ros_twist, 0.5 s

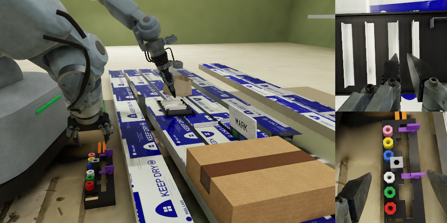R 185 -108 138, -13 54 -83, 97 23 0, 64. L 413 346 135, 34 7 -94, 21 -98 0, 12. Camera 379 -722 448, 1 94 -34, 100 -1 0

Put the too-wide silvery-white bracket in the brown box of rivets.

right_twist: {linear: {x: 0.000, y: 0.000, z: 0.000}, angular: {x: 0.00, y: 0.00, z: 0.00}}
right_gripper: {position: 0.062}
left_twist: {linear: {x: 0.015, y: 0.003, z: -0.061}, angular: {x: 0.00, y: 0.00, z: 0.00}}
left_gripper: {position: 0.013}
